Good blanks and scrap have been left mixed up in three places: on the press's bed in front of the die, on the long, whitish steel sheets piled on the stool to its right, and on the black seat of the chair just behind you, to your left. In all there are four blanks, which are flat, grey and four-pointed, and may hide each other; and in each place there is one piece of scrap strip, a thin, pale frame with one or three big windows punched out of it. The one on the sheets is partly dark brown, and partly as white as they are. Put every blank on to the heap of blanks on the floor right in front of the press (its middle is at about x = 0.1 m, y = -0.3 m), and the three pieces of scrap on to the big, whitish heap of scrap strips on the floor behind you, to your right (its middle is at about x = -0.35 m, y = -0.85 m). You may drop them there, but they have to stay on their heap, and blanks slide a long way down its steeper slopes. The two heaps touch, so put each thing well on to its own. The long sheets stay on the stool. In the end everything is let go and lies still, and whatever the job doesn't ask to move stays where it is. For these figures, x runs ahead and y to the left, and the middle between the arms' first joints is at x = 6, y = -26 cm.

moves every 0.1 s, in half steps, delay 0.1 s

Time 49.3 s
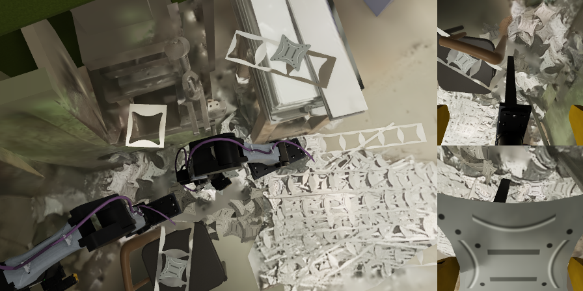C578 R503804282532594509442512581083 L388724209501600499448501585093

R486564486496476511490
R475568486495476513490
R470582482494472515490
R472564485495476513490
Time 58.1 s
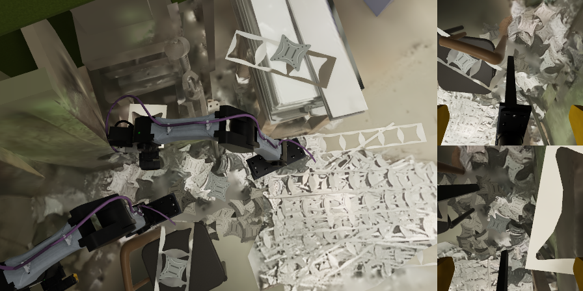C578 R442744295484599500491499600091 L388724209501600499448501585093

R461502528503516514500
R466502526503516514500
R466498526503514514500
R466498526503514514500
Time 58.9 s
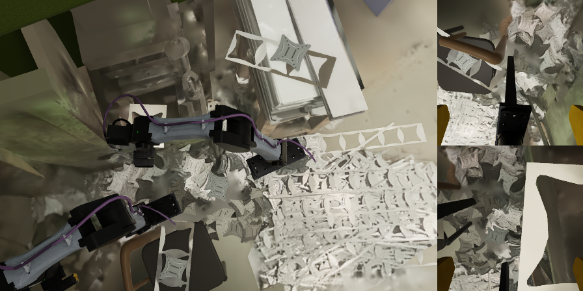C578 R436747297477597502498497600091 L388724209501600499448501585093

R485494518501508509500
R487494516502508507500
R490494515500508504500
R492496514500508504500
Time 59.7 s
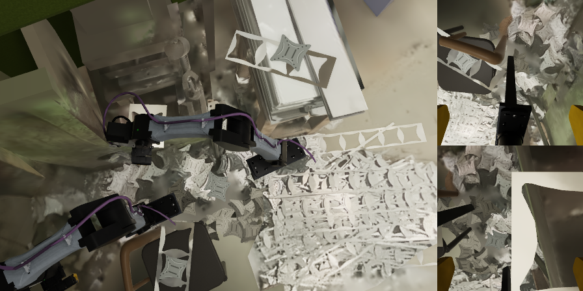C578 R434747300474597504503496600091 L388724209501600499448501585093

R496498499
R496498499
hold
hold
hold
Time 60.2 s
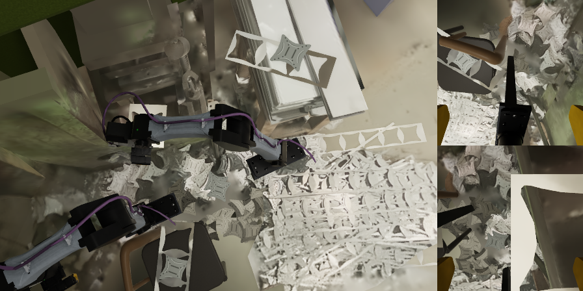C578 R434747300474596504503496600091 L388724209501600499448501585093

hold
hold
R498512506498500499460
R493522512498500499460
R492528516497500501474
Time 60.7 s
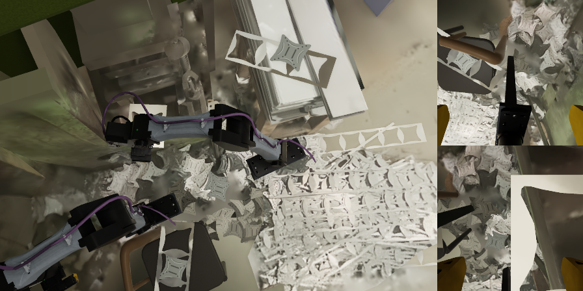C578 R434747300474596504503496600062 L388724209501600499448501585093

R491526518497500501494
R493518512
R498518506
R500520500
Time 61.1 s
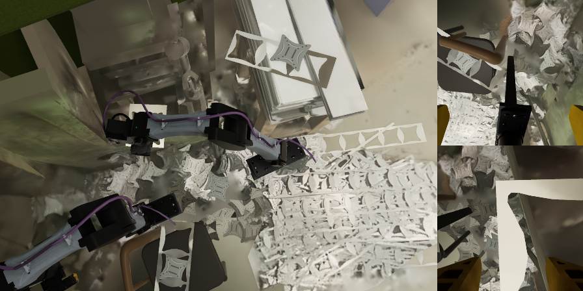C578 R432750303474596505505496600047 L388724209501600499448501585093

R503524499496494499500
R505530498496494499500
R510534497497494497500
R511530498497496497500
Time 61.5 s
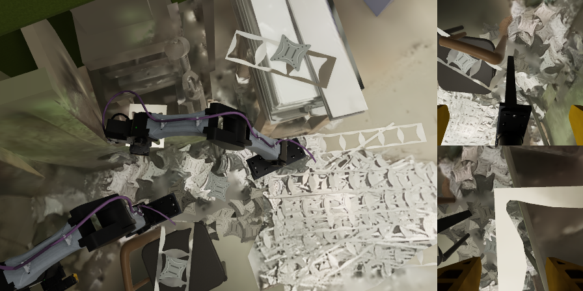C578 R431752303472596505505496600047 L388724209501600499448501585093

R510524497497496497500
R510518497497496497500
R510516495497496497500
R512518496495496496500
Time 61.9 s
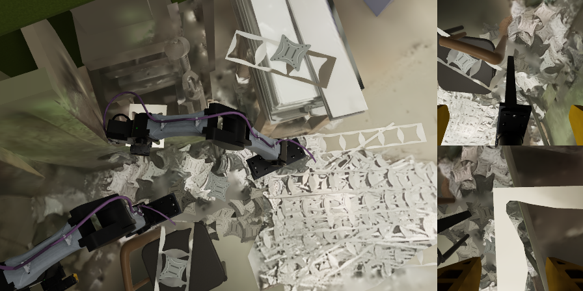C578 R431753303472596505505496600047 L388724209501600499448501585093

R512518496496496494500
R511514498497496497500
R507510498
R507510498
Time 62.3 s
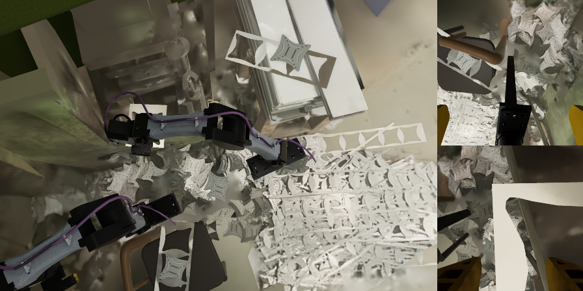C578 R431754303472596505505496600047 L388724209501600499448501585093

R507510498497498497462
R507510498497498497462
R508508497497498497482
R507508498499498497487
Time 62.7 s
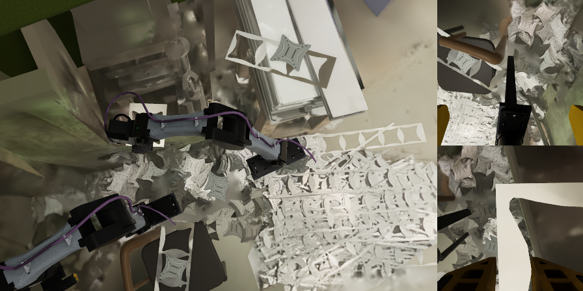C578 R431754303473596505504496600023 L388724209501600499448501585093

R507508498499498497487
R507508498499498497487
R507508498
R507508498
R505508498
R505506498
R506498496
R507488494
R508470490
R508450486
R506418479
R504386474
R501354464501500509490
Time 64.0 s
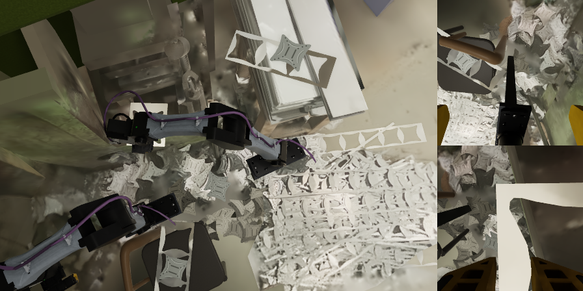C578 R432750303475597505503496600023 L388724209501600499448501585093

R508338452502498511490
R529326441501502513490
R531354454499502513490
R544344457501508515490
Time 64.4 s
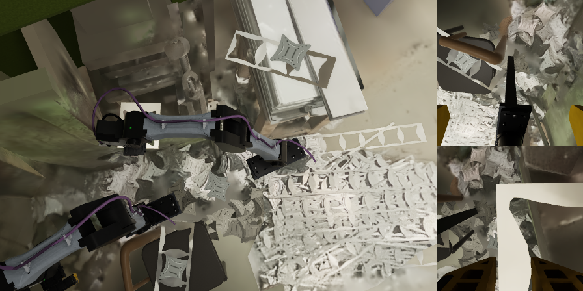C578 R430735297471596503501497600023 L388724209501600499448501585093

R559342459499514514490
R552370466499514513490
R565360459497516514490
R587360463495524513490
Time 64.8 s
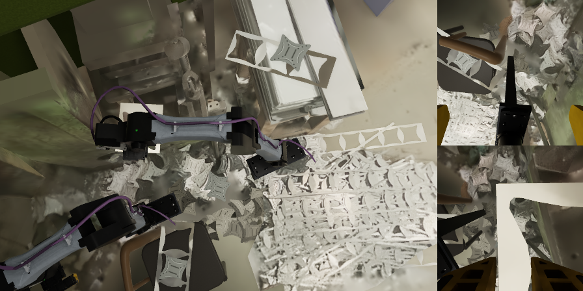C578 R435721291468595502504499600023 L388724209501600499448501585093

R575382473496522511490
R591376471495526513490
R596392479493530512490
R605404483490534509490
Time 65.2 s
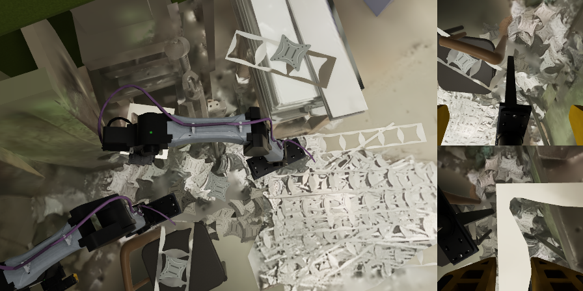C578 R444708286465594501512504599023 L388724209501600499448501585093

R612412488489534506490
R588434495494528504490
R589448502493530502490
R596460507492532499490
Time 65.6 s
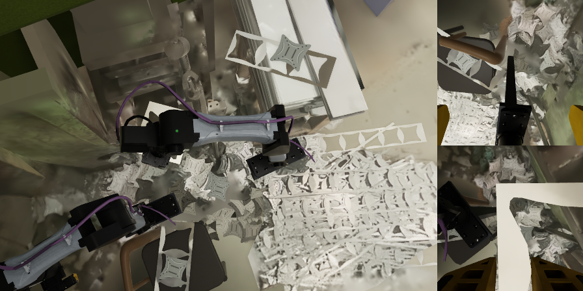C578 R455698283463593499524510596023 L388724209501600499448501585093

R612458509490536498490
R591454508492528503490
R590458516492530503490
R594472524491534501490
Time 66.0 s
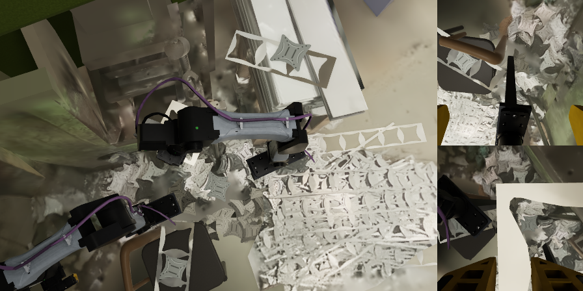C578 R467696284465594500537514592023 L388724209501600499448501585093

R602482529490536498490
R605482539490540498490
R603484544489542500490
R597490542490540498490
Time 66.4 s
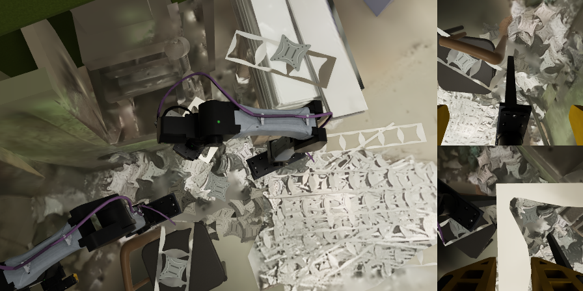C578 R477696288467595501549516586023 L388724209501600499448501585093

R595498543490540498490
R591502546491538496490
R590504545493538497490
R587506547492536499490
